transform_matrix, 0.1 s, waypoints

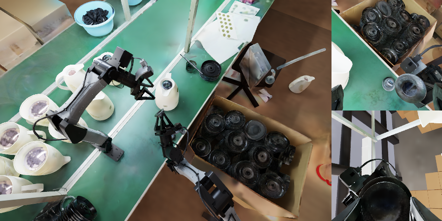R 252 183 226, 66 63 40, 1 53 -85, 47. L 301 267 319, 33 -75 -58, -72 -59 36, 89. Camera -5 2 959, 36 22 -90, 53 -85 0
right matrix: 0.748 0.005 0.663 0.252 -0.563 0.535 0.631 0.183 -0.351 -0.845 0.403 0.226; gripper: 0.047
left matrix: 0.611 -0.722 0.326 0.301 -0.304 -0.593 -0.745 0.267 0.731 0.356 -0.582 0.319; gripper: 0.089

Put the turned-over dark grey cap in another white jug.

right matrix: 0.716 -0.097 0.691 0.273 -0.394 0.762 0.515 0.183 -0.577 -0.641 0.507 0.253; gripper: 0.002
left matrix: 0.514 -0.850 0.114 0.274 -0.371 -0.340 -0.864 0.220 0.774 0.401 -0.491 0.300; gripper: 0.090
